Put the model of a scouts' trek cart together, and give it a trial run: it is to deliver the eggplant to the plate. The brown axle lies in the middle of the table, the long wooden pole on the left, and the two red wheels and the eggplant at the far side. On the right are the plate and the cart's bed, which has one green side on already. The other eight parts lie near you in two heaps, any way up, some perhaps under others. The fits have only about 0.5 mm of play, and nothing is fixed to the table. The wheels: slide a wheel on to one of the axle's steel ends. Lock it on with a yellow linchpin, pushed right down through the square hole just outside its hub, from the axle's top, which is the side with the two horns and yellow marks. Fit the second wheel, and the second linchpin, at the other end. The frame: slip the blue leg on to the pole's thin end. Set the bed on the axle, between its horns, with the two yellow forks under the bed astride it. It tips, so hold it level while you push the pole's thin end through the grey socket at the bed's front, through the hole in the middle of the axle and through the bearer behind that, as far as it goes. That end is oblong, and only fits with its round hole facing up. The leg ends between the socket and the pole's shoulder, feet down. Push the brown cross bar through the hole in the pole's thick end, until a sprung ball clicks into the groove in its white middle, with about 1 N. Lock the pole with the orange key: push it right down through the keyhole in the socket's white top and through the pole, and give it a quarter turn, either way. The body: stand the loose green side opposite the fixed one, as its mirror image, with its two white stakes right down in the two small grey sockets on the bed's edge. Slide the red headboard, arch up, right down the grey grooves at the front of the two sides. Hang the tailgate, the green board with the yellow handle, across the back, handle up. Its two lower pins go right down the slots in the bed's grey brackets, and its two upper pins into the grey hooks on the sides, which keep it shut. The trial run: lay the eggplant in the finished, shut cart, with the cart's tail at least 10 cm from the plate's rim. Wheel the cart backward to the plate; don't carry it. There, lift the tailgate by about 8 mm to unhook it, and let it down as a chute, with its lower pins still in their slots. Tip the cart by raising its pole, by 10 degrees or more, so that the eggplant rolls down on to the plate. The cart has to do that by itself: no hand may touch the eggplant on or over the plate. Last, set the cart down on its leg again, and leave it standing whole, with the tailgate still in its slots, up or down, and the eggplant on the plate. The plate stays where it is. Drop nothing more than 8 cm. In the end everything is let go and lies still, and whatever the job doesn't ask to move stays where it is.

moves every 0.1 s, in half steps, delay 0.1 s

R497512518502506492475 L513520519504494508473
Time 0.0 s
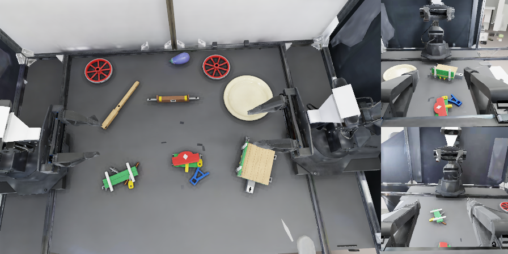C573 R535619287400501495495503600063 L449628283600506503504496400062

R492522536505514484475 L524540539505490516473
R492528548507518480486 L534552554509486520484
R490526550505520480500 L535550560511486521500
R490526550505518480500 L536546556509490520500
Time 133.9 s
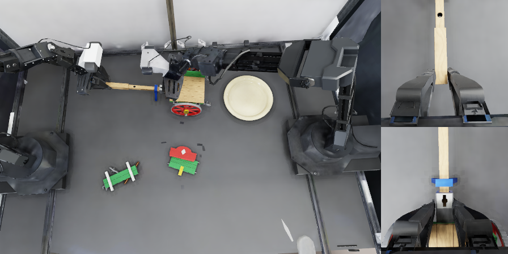C573 R475686343460592507512498599022 L432684345549587499496500400015

L516502501
L514500501
L516500501
L516500501
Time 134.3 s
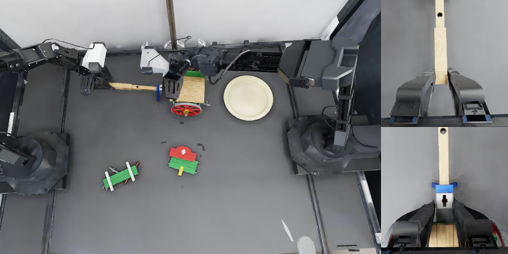C573 R475686343460592507512498599022 L435685345549587498496500400015

L516500499
L516500501
L520500501
L518500499
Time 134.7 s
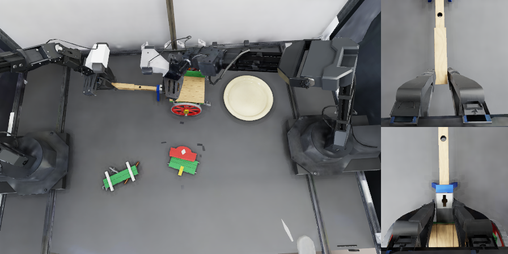C573 R475686343460592507512498599022 L437685345549587498496500400015

L516500501
L516500499
L516500499
L516500499
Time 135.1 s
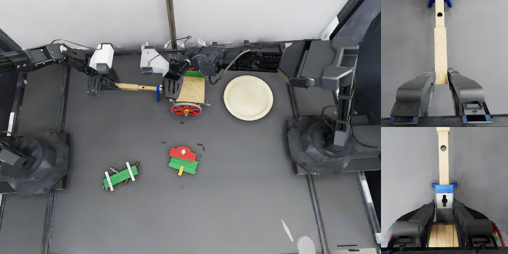C573 R475686343460592507512498599022 L440685345549587498497500400015

L518500499
L514500499
L516500501
L516502499
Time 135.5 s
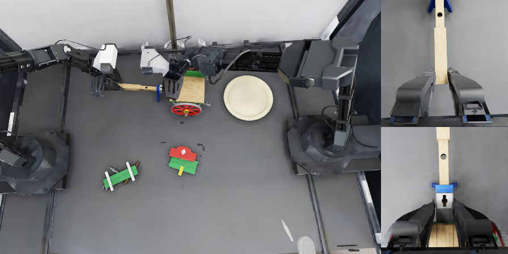C573 R475686343460592507512498599022 L442686344549587498497500400015

L516500501
L516500499
L516500499
L514500501
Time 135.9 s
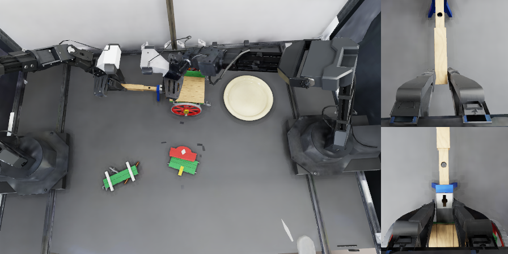C573 R475686343460592507512498599022 L445686344549587498497500400015

L514500501
L516500499500502498490
L516498501
L510498500
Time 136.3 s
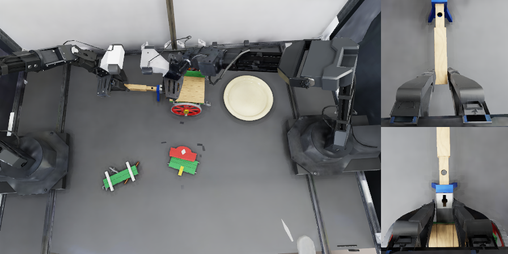C573 R475686343460592507512498599022 L447687344550587498497499400015

L508496502
L504496500
L504496500
L504496500
L504498500
L504496500
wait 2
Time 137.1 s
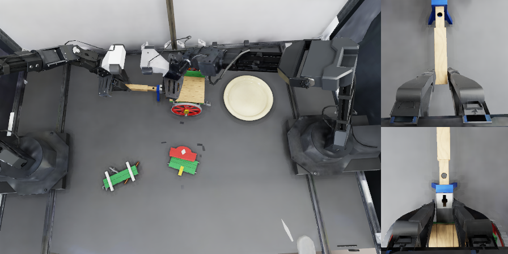C573 R475686343460592507512498599022 L448687344550587498496500400015

hold
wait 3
L500498502502500500514
L500498500502500500511
L498500500500500500508
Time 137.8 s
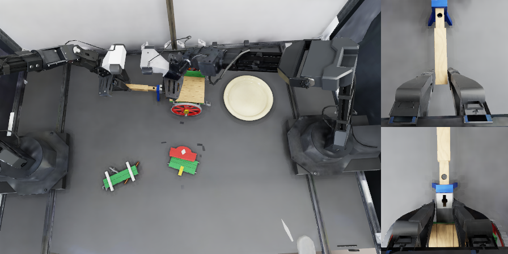C573 R475686343460592507512498599022 L448686344550587498496500400021

hold
hold
hold
hold
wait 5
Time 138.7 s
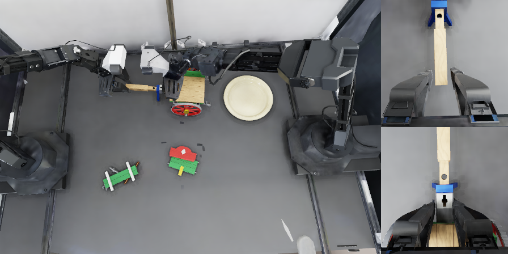C573 R475686343460592507512498599022 L448686344550587498496500400025

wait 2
L500504494499498488500
L498510490497498478500
L498510492495496478500
L500508494493496474500
L504512494493498470500
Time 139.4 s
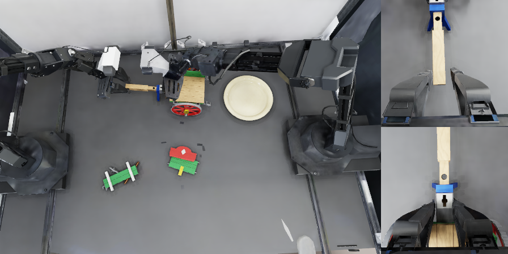C573 R475686343460592507512498599022 L448686344560580498495502400025

L508510498492496464500
L510506504494494462500
L510504500493496474500
L504508496493498488500
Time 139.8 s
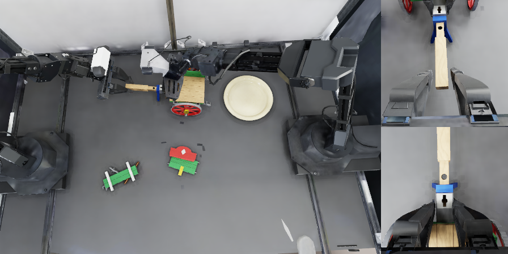C573 R475686343460592507512498599022 L450687345576565499495503400025

L502508492492498498500
L500510492
L498510492
L498510492
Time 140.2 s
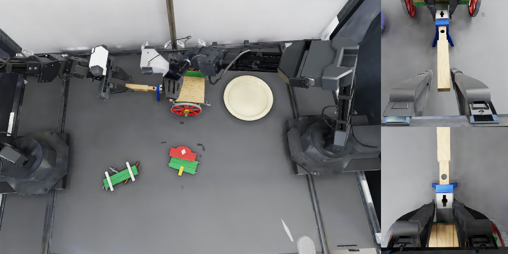C573 R475686343460592507512498599022 L450687345578563499496502400025

L498508494
L500506496
L502502496
hold
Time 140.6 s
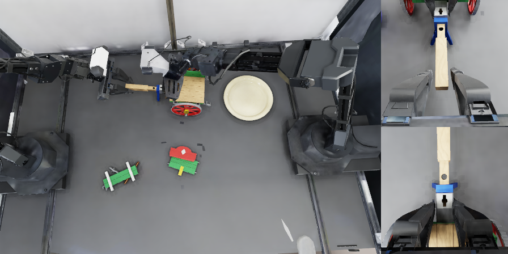C573 R475686343460592507512498599022 L450688344578563498497500400025

hold
hold
L500500498500502500474
L500500500500502500474
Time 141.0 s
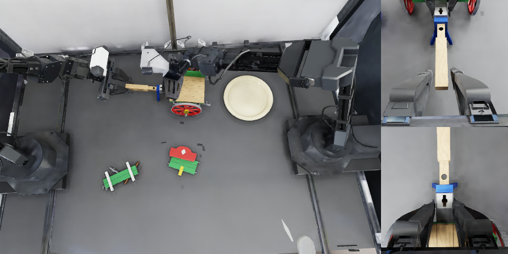C573 R475686343460592507512498599022 L450688344578563498497500400020

L500502498500502500485
L500502500502502500485
L502500502502500500485
hold
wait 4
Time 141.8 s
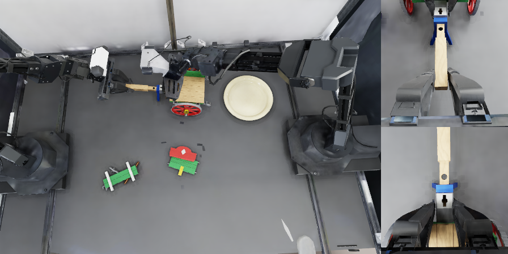C573 R475686343460592507512498599022 L450688344578563498497500400015

R502504500
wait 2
L504496500
L508490504502500498490
L510488506504500498490
L512482507
L512482509
L514486509
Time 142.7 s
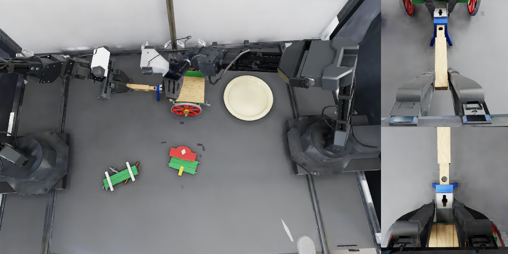C573 R475686343460591507512498599022 L451688344577563498496501400015

L516490507502498498490
L516494503500498500490
L518496505
L520496503
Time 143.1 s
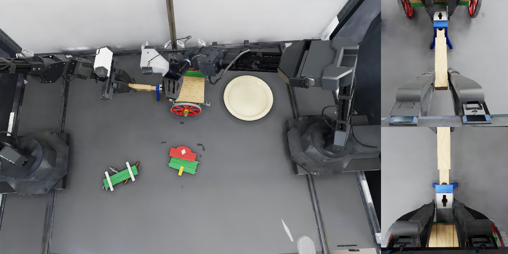C573 R475686344460591507512498599022 L453688344577564498496502400015

L516494505
L516494505
L518494507
L516494505
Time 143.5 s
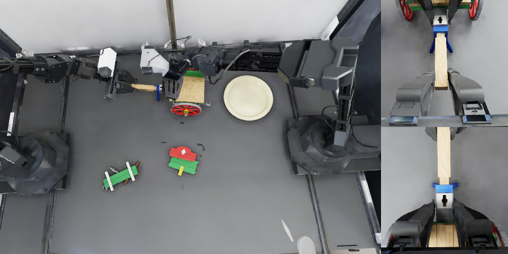C573 R475686344460591507512498599022 L456688344577564498496502400015

L518494503
L518494505
L516492505
L514496501
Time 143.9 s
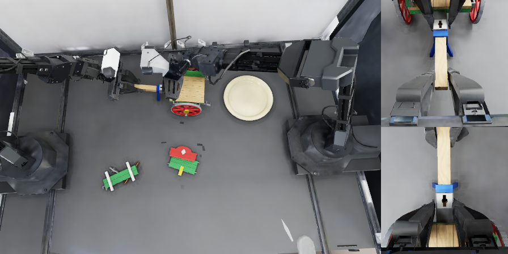C573 R475686344460592507512498599022 L457688344577564498496502400015

L516498497498498498490
L516498497
L514496497
R496496500 L514494497
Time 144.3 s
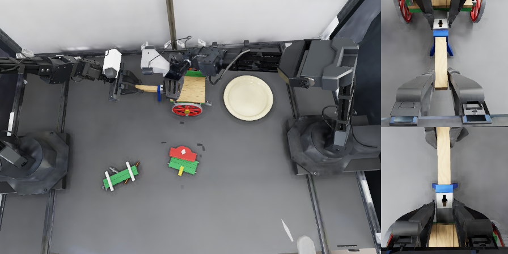C573 R475686344461592507512498599022 L458689344576565499497501400015

R496496498 L512494497
R494496500 L512492497
R494496500 L510492496
R496496502 L512490499
R494496500 L510494496
R494496500 L512492497
R496496498 L512492497
R494496500 L512490497
R494494500 L510492496
R494496500 L512492497
R494494500 L512492495498502498517
R494494502 L512492497498502498517
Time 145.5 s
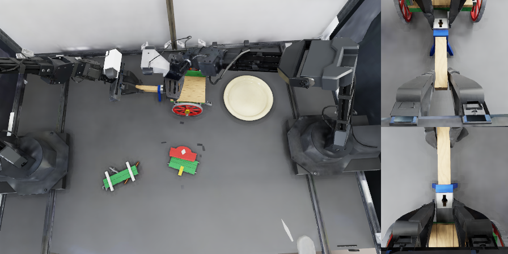C573 R476686344461592507512498599022 L458689344576565499497501400016

R494496500 L510492496498502498514
R498498498 L502494504
L498496508
L498496506
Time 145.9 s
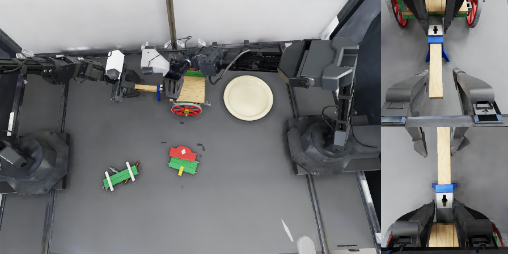C573 R475686344461592507512498599022 L461689343577564496495500400031

L496498506
L472466501502500500500
L450434494506502500500
L453436474514516503520
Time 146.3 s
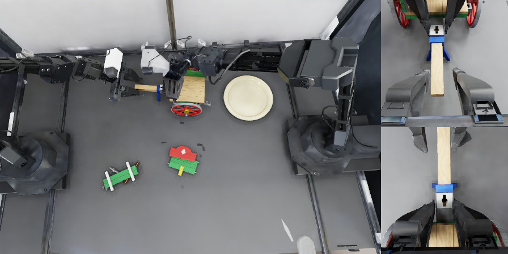C573 R475686344461592507512498599022 L458686343577564497496500400031

L468458455518530505520
L485480439518540507512
L491488436520542507500
L493492436520542507500
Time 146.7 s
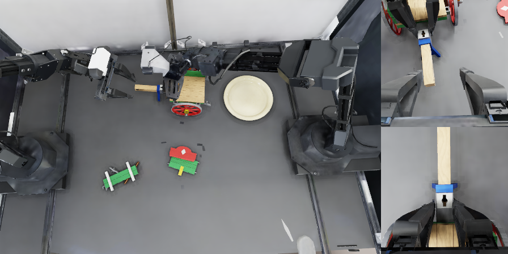C573 R475686344461592507512498599022 L453678338574566491480510403051

L495494436520544505500
L497492442520544505500
L500492446520544505500
L500492448520544505500
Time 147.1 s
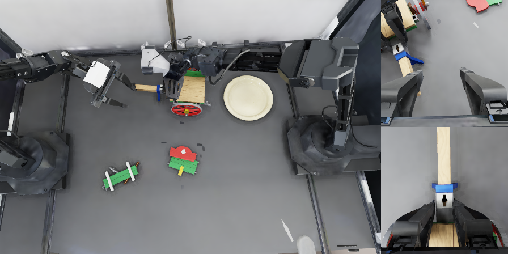C573 R475686344461592507512498599022 L453676329568570481456520412051

L500494450520544505500
L498496450518544505500
L498498450516544505500
L498498450516544505500
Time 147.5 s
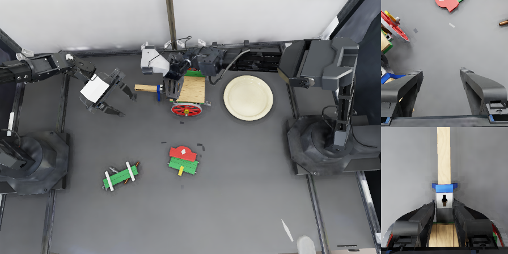C573 R475686344461592507512498599022 L452676321560575472434526429051

L498498452518544505500
L500498452518544503500
L498500454516544503500
L498500454516544505500
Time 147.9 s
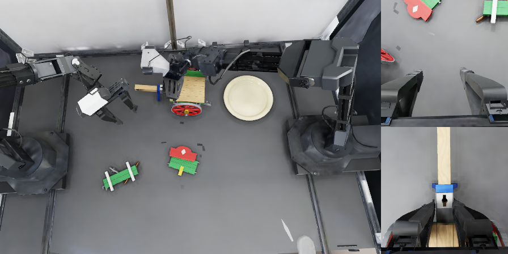C573 R475686344461592507512498599022 L452676313549580465418529451051

L498502454514546505500
L498506456514546507500
L496512456512544507500
L496514456512546507500
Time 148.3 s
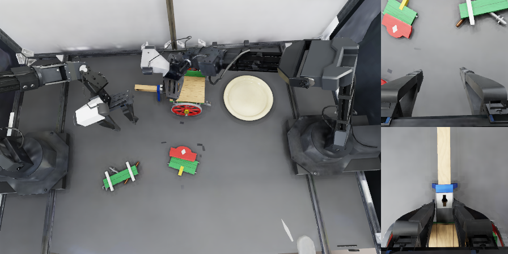C573 R475686344461592507512498599022 L452677305535585460406529480051

L496512456512546507500
L496510458512546507500
L498508458512544507500
L496510460512544507500
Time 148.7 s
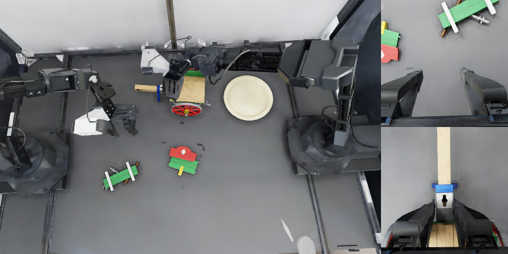C573 R475686344461592507512498599022 L452678298522589459403526503051

L496512460512546507500
L496514460512546507500
L496512460512546507500
L496512460512546507500
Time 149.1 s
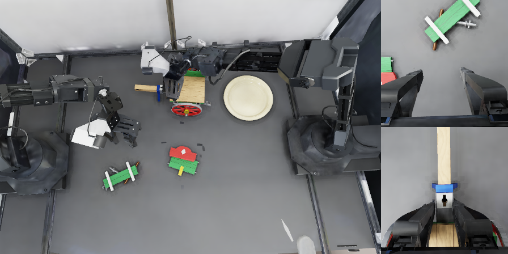C573 R475686344461592507512498599022 L451679291507592462408520534051

L496512462510546508500
L496514462510546508500
L496514462512546509500
L498516462512546507500
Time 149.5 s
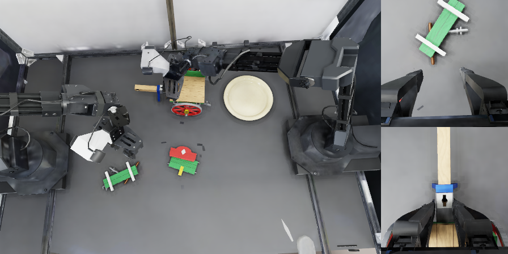C573 R475686344461592507512498599022 L451681285495594467418514555051

L496516462512546509500
L496516464512546509500
L496518464510546508500
L496518466510546508500
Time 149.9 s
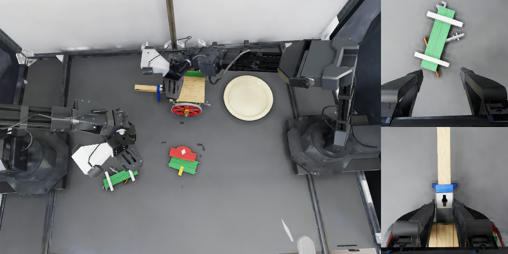C573 R475686343461592507512498599022 L451683278482596477434506575051

L497518468510542508500
L497514476508532506500
L497516484506520504500
L496518492504512502500
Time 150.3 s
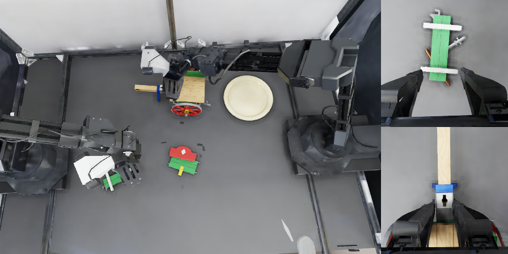C573 R475686343461592507512498599022 L451686273474596486451500587051

L496518492502512502500
L496518492502510500500
L494520492502510502500
L492522492502510502500
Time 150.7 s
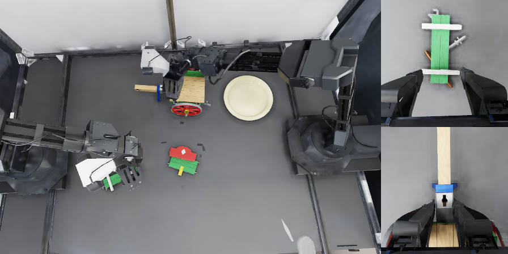C573 R475686343461592507512498599022 L451688272473596489455498589051

L492518494502510502500
L492512496502506502500
L492508496
L492508496
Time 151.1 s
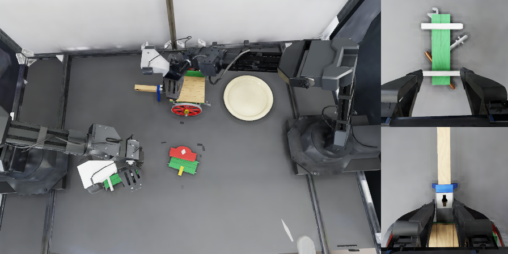C573 R475686343461592507512498599022 L451690272473596490457497590051

L492506496
L490506496
L494504498
L496504500
hold
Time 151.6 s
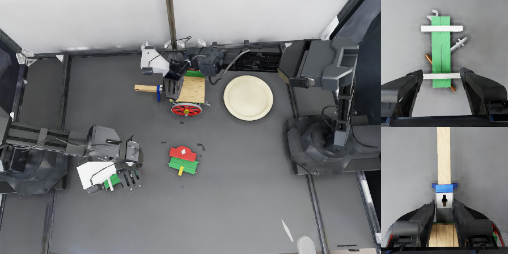C573 R475686343461592507512498599022 L450690271472596491458497591051

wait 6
L498504500
L498510500
L498512500
L498514500
L496516500498502500500
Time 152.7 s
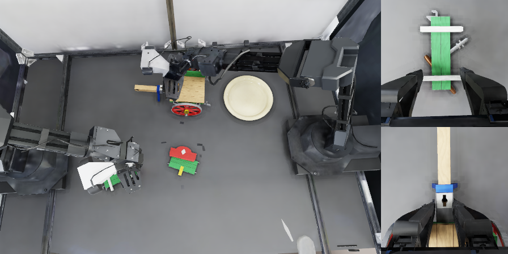C573 R475686343461592507512498599022 L450692271472596491458497591051

L496514500
L496514500
L496516500
L496514498
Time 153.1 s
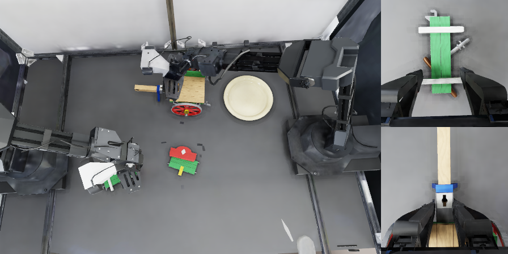C573 R475686343461592507512498599022 L449694271472596491459497591051

L496516500
L496516500
L496514498
L496514500
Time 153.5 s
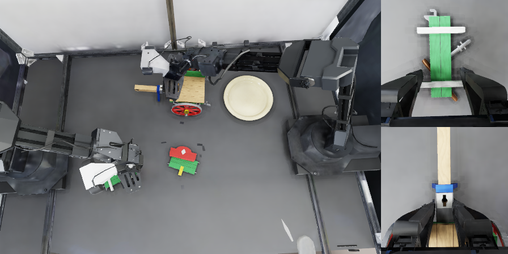C573 R475686343461592507512498599022 L449697271472596490459497591051

L496514500
L498514498
L498508498
L498504500
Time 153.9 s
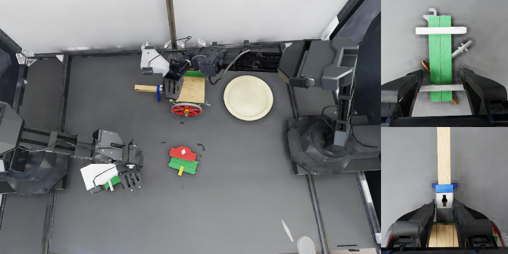C573 R475686343461592507512498599022 L448699271472596490459497591051

hold
hold
L498502500500500500460
L498502500500500500460
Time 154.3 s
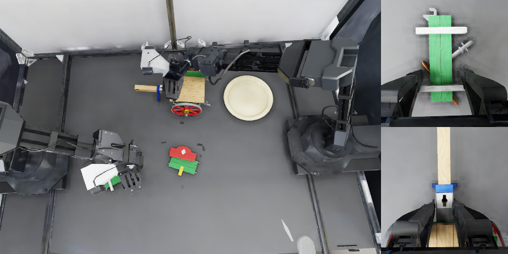C573 R475686343461592507512498599022 L448700271472596490459497591038

L498500498500502500461
L500500500500500500471
L500500500500500500471
L500500500500500500471
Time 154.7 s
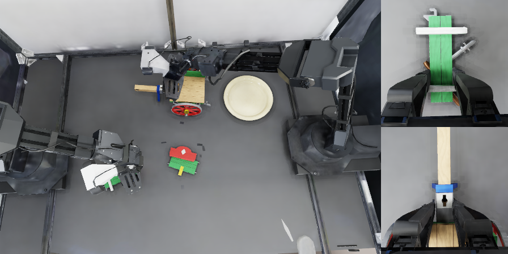C573 R475686343461592507512498599022 L448700271472596490459497591029

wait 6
L510466498500496498490
L520432497498492494490
L534440498498476494490
L540468496498464496490
L542490498496454498490
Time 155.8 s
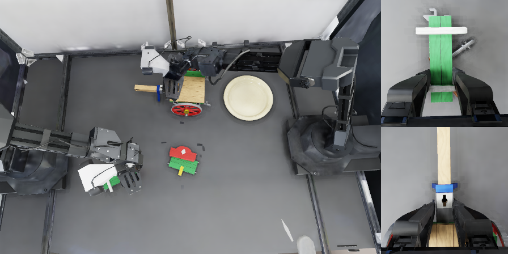C573 R475686343461592507512498599022 L450693270473596488453498588029

L544496500496452498490
L544498498496452498490
L546498498496452498490
L546498498496450498490
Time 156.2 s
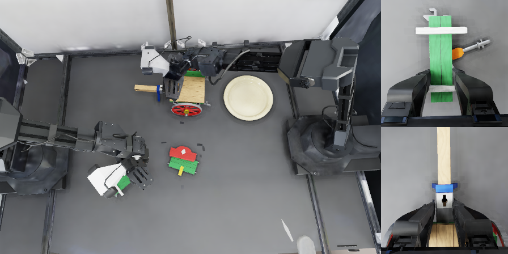C573 R475686343461592507512498599022 L455693270477595480431499573029

L546500500496450498490
L546500500496450498490
L548498500496452498490
L548498500496452498490
